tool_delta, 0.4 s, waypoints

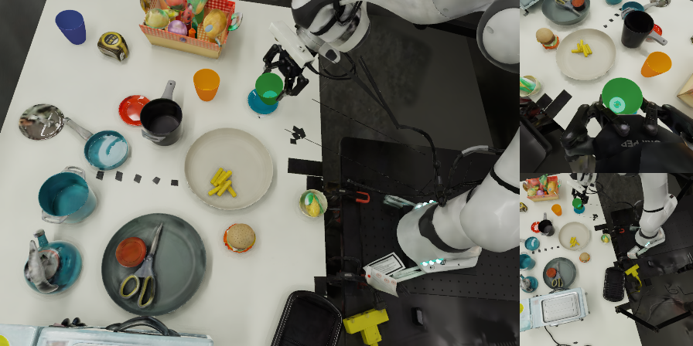R 154 835 599, -45 84 -30, -56 0 83, 75. Camera 963, 14 92 37, 99 -15 0

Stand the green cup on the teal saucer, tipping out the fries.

R453517539493528507459
